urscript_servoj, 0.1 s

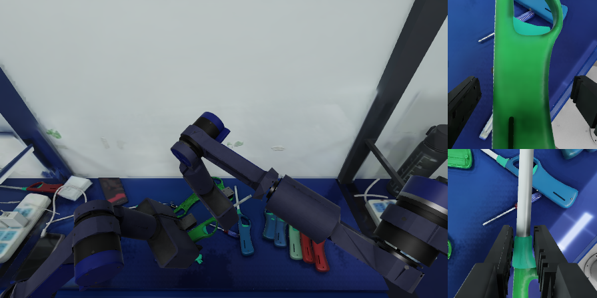R joints 9 112 34 -46 27 105 105, 617 12 158, 16 -21 -96, -80 -60 0, 13. L joints 15 90 -40 -103 -32 98 -11, 546 88 159, 28 -38 -88, -80 -60 0, 59. Base. Camera 295 -1 693, 74 0 -67, 0 -100 -1
servoj([0.1653, 1.9559, 0.6015, -0.7981, 0.4689, 1.8357, 1.8304]) # right
rq_move(213) # right
servoj([0.2540, 1.5714, -0.6937, -1.8058, -0.5550, 1.7153, -0.2003]) # left
rq_move(71) # left
set_base([0.000, 0.000, 0.0000])

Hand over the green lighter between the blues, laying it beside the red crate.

rq_move(255) # right
rq_move(87) # left
set_base([0.000, 0.000, -0.0004])
